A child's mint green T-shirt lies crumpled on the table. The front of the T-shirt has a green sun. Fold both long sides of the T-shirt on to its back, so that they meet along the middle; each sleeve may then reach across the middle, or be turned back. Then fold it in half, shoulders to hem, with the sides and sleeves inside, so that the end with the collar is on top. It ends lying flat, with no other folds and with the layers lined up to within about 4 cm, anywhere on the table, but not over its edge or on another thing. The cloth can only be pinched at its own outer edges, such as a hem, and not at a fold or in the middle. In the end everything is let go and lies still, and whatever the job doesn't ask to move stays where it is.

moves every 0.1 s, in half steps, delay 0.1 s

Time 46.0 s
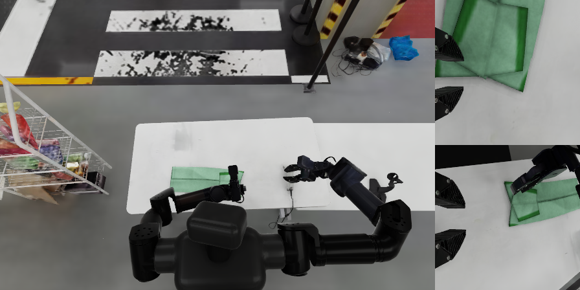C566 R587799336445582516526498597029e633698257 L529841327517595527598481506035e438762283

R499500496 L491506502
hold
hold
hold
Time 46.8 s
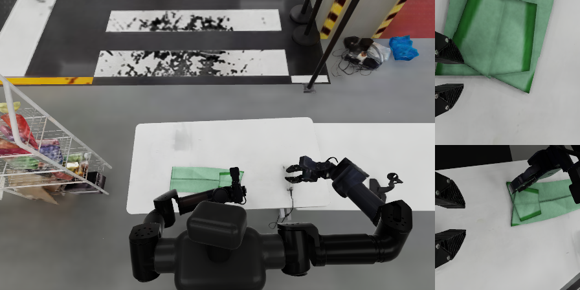C566 R588799336445582516526499597029e633697256 L529845326515595526598482508026e442763281

L501512496
L501514496
L501516496
L501516494
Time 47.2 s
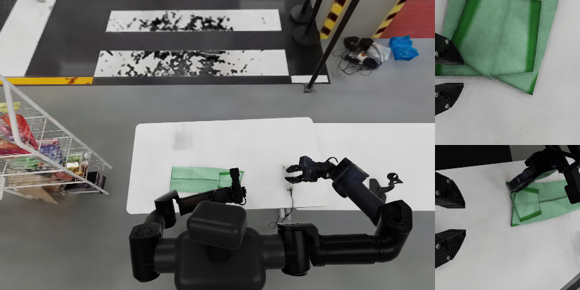C566 R588799335445582516526499597029e633697256 L529847326515595526598482508025e443763281

L501514494
L501510496
L498506498
L496504497
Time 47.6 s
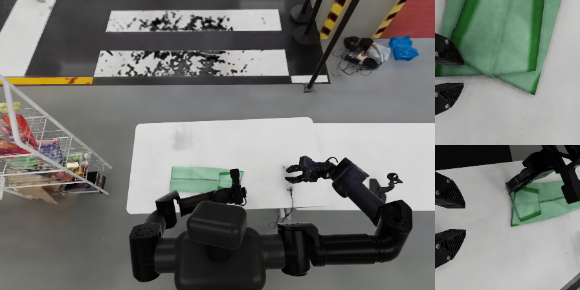C566 R588799335445582516526499597029e633697256 L530848326515595526598482508025e443763281

L496504497
L496504497
L496504497
L496504497
L496504497
L498504498
L498504498
L498504498500500500476
L496504497500500500476
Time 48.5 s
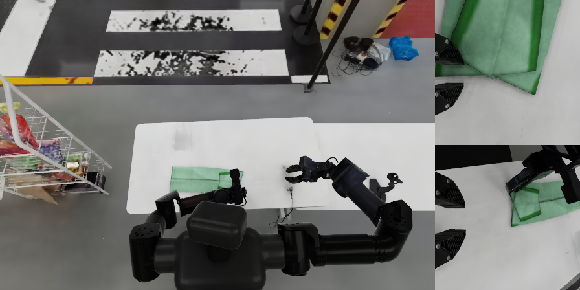C566 R588799335445582516526499597029e633697256 L530848326515595526598482508017e443763281

L498502498500500502484
L498502500500500502489
L500502500500500500489
L498500500500500500489
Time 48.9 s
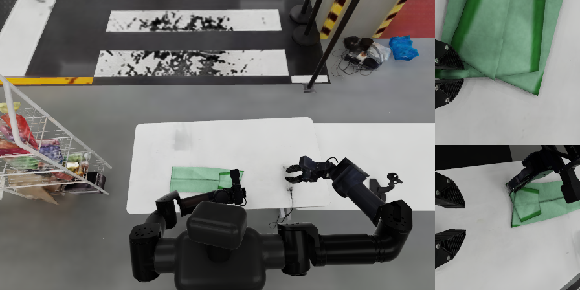C566 R588799335445582516526499597029e633697256 L530849325515595526598482508012e443763280

hold
hold
hold
hold
L496462497498500487490
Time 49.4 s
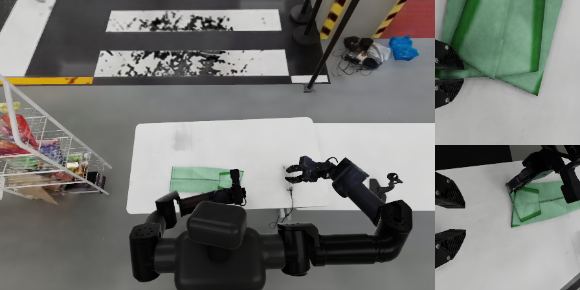C566 R588799335445582516526499597029e633697256 L530849325515595526598482508012e442763280

L493426495496502477490
L483398505497502475490
L476390508496502479490
L459390513495502485490
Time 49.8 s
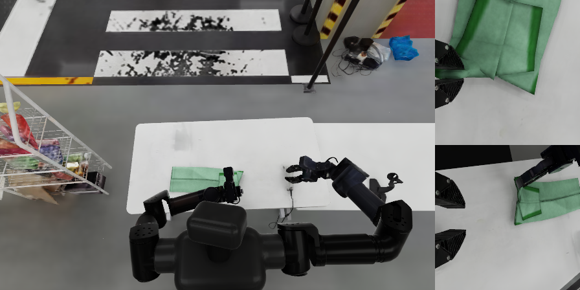C566 R588799335445582516526499597029e633697256 L525833323528594521595469509012e428761280

L453392514496504487490
L442398518498504487490
L434404518498504487490
L423410518498504487490
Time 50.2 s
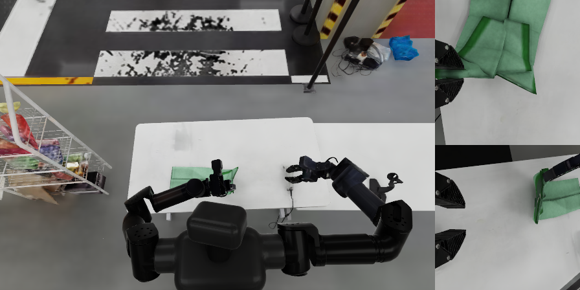C566 R588799335445582516526499597029e633697256 L512815324536592515592462508012e412754280

L421414518500506488490e420454483
L426436517502506490490e433460479
L434452514501504492490
L435464508499504492490
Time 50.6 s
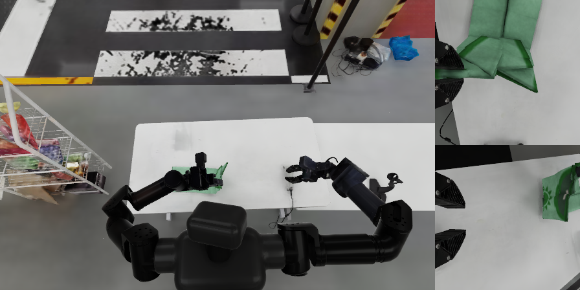C566 R588799335445582516526499597029e633697256 L497803326543590512590456505012e397746277

L464474510
L459478511503500496490
L449476503501504494490
L427476509501504494490
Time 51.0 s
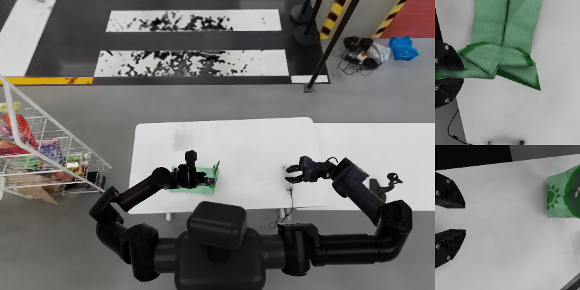C566 R588799335445582516526499597029e633697256 L486799326547588510588453503012e389739273

L457482510
L455492510503500494490
L447498500502504490490
L422506504501502492490
